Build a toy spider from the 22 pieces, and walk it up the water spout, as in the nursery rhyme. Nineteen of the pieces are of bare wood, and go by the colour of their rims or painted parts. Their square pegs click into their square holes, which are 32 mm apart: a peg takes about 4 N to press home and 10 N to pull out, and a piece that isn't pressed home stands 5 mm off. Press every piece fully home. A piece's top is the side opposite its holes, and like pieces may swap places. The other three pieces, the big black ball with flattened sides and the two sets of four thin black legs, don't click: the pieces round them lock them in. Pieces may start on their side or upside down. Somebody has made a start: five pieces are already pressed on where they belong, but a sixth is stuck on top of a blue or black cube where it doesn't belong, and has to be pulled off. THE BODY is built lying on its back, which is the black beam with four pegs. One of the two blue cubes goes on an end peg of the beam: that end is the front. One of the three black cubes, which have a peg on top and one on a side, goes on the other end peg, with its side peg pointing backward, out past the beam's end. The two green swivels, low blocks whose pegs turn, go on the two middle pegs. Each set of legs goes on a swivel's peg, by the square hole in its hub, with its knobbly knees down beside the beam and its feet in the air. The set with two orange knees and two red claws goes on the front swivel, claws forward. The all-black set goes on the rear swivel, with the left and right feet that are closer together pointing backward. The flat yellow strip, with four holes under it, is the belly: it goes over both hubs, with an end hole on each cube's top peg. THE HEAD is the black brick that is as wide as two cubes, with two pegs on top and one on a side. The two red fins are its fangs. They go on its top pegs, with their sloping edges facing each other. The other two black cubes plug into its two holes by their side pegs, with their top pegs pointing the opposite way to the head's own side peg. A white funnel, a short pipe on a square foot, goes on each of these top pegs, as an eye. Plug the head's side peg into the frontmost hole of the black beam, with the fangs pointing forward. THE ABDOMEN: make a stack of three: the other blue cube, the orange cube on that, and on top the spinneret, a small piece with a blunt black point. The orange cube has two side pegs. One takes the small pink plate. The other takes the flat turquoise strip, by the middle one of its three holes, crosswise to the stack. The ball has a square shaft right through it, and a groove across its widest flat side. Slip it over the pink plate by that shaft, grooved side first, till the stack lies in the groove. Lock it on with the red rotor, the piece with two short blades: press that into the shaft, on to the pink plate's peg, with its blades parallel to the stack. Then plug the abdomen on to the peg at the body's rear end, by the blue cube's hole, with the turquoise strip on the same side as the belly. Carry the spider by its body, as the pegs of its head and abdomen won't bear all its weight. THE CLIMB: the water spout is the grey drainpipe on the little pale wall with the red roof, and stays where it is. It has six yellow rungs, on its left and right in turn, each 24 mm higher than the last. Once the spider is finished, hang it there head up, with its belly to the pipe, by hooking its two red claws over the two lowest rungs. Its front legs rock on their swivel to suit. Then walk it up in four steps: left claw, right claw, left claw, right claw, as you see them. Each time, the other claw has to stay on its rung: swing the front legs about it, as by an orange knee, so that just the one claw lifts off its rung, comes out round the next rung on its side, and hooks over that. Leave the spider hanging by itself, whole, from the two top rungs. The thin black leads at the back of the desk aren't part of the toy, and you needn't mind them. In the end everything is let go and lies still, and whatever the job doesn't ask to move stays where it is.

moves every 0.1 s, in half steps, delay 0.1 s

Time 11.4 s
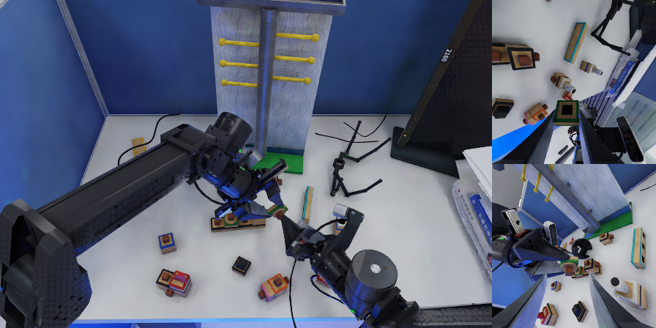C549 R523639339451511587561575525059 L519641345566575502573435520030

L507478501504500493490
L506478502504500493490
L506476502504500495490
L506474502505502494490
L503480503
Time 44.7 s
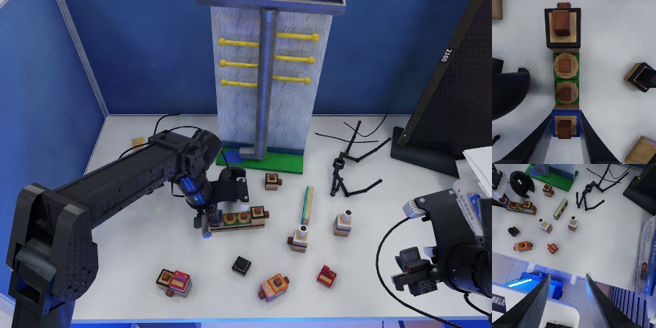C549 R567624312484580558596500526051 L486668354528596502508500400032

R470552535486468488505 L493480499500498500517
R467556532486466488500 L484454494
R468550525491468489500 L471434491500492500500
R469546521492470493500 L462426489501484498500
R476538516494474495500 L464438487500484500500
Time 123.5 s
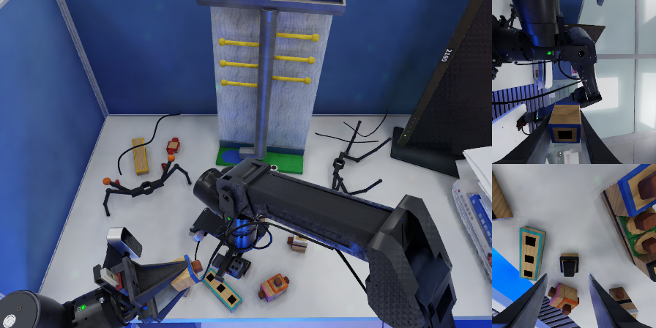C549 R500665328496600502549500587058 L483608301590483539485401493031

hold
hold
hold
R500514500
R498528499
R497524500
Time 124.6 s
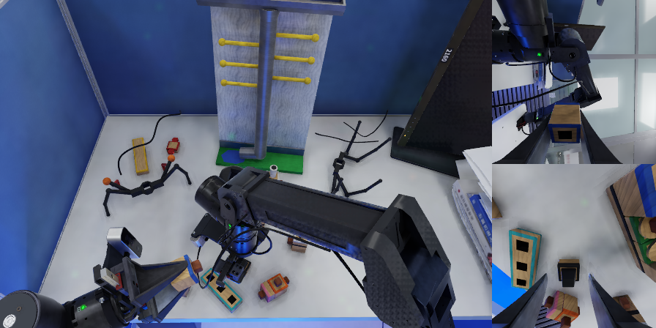C549 R500670328496600503549499587058 L483608301590483539485401493031

R500518500
R500520500
R500522500
R500516500
R500510500
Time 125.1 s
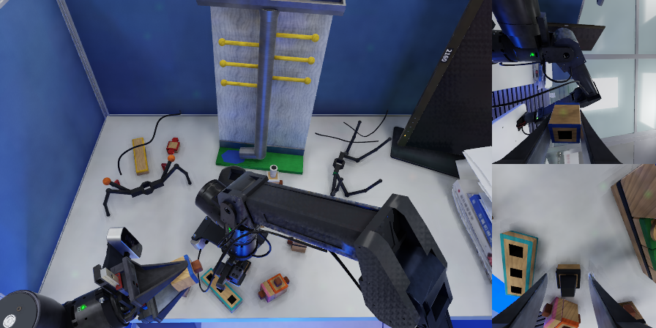C549 R500673328496600503549499587058 L483608301590483539485401493031

R500508500498500499460
R500508500498500499460
R500508500498500499460
R500504500498500499470
R500504500498500499470
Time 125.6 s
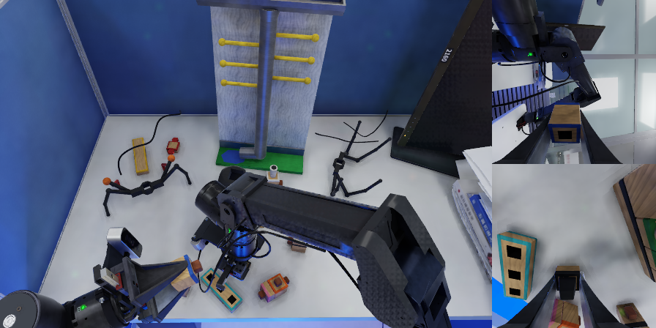C549 R500673328496600502549500587031 L483608301590483539485401493031

R500504500500500500470
R500504500
R499504502
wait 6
R500482500
R500460500
R518450492500514500490
R535444480497528500490
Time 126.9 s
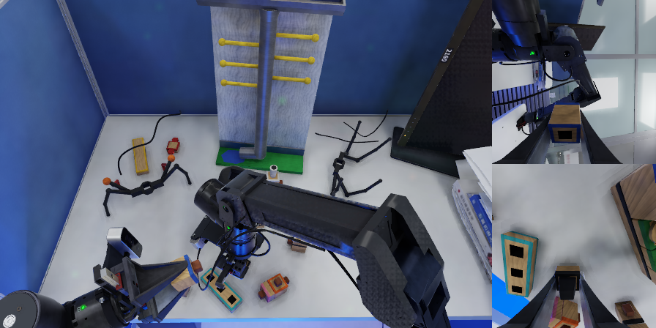C549 R500671328496600502549500587031 L483608301590483539485401493031

R548450472497540500490
R547458470497544500490
R546462468498544499490
R543464468499542502490
R530474478499528502490
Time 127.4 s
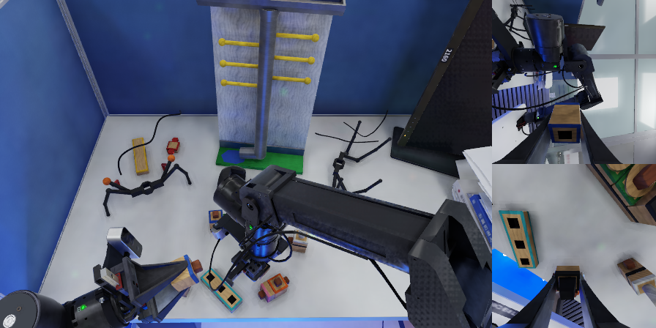C549 R510663323498600503572500569031 L483608301590483539485401493031

R524478481499524502490
R525480480500522500490
R524478481500522500490
R522482484500520500490
R515486489500514500490
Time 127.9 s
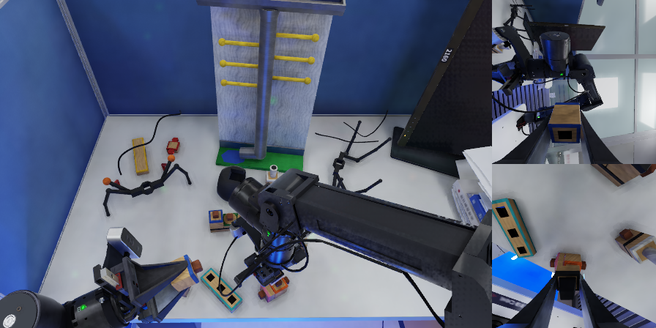C549 R516660319498600503583500555031 L483608301590483539485401493031

R508492494500508500490
R507500495500506500490
R507504495500506500490
R507504495500506500490
R505502497502506501490
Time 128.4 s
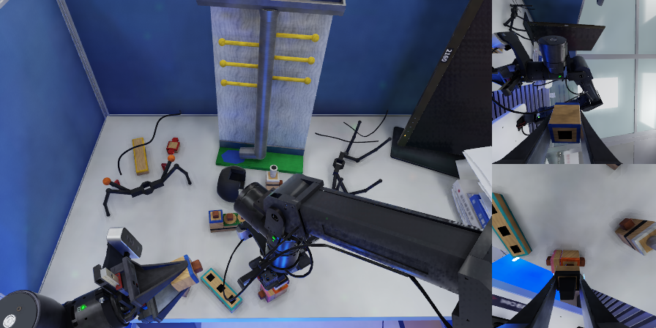C549 R518662317499600503586499551031 L483608301590483539485401493031

R504496498
R501492498
R501490498
R501490498
R503490497
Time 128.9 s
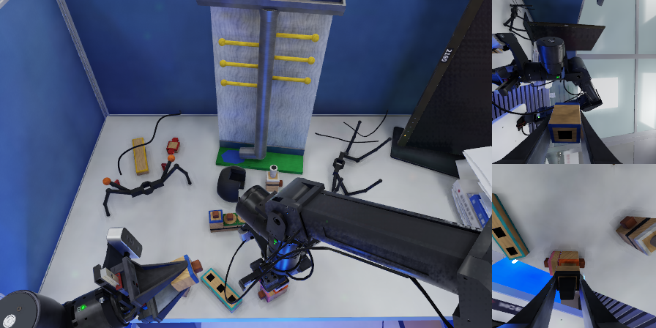C549 R518663317499600503587500549031 L483608301590483539485401493031

R503490497
R503492497
R501496498
hold
hold
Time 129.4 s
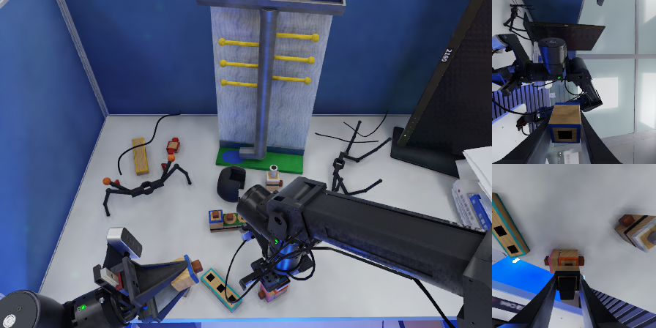C549 R518662317499600503587500549031 L483608301590483539485401493031

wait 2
R500502500
R501504498502500501490
R500504500
hold
R499504502
R500506500
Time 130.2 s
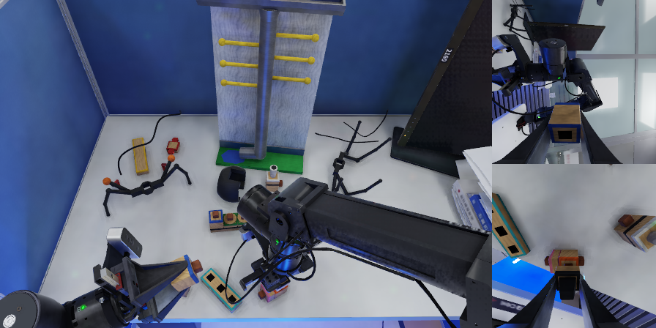C549 R518662317498600504587500549031 L483608301590483539485401493031

R500508500
R500506500
R500506500
R500508500
R500512500
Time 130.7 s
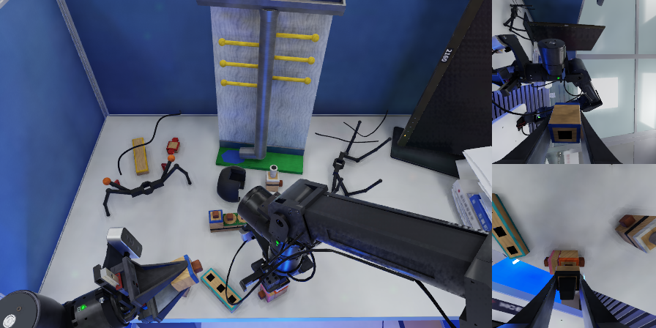C549 R518663317498600504587500549031 L483608301590483539485401493031

R503516497
R503522497
R501526498497500497490
R505526494495500496490
R508524491494500495490
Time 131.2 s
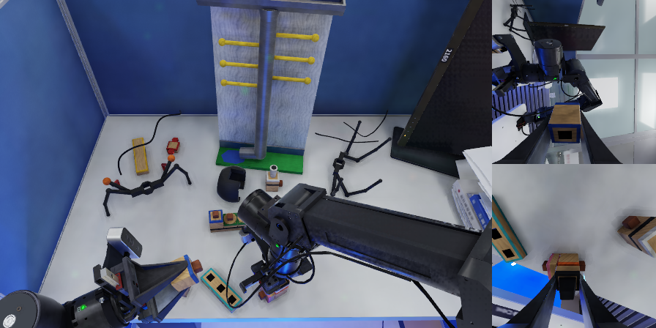C549 R518665317498600505587500549031 L483608301590483539485401493031

R509524489494500495490
R510528488492500493490
R510526488492500493490
R510526488492500493490
R510526488494500495490
R510526488494500495490
R507520492495500496490
R504514495
R501510498498500499490
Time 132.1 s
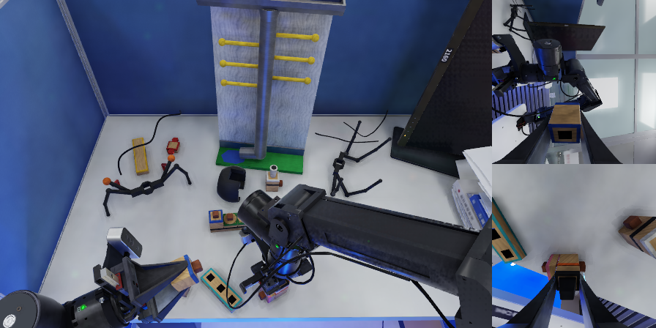C549 R518665317498600505587500549031 L483608301590483539485401493031

R500504500500500500490
R500506500
R500506500
R500506500
R500506500
R500506500
R500506500
R500506500
R500506500
R500506500
R500504500
R500504500
R500506500
R500504500
R498482499 L496496502516496503490
R498458499499502502490 L493490505532494506490
R480442496493508515490 L493488505543492508490
R464436493488514529490 L493488502545490509490
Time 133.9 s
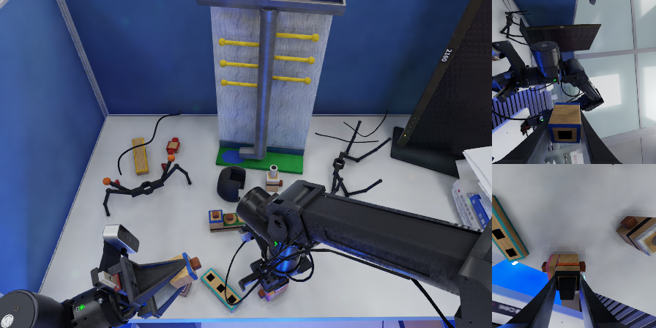C549 R517662317497600504588501548031 L483607301590480539487403481031

R454434489484516537490 L493488502545490509490
R454432489483516538490 L492490503543490511490
R454428489482514540490 L492490503543488511490
R454422489482514540490 L492492501545488509490
R471446491488508526490 L494496500529492506490
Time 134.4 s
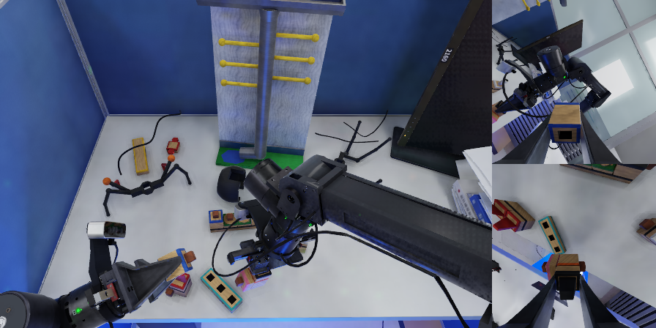C549 R507649317470595495589530535031 L481604302589474538497414449031

R474442491486506525490 L494496500528492508490
R471430491485508529490 L494494500532490509490
R474438491488506526490 L494496500526492507490
R478436489488504526490 L494496500527492505490
R475424486487504531490 L494496500530490508490
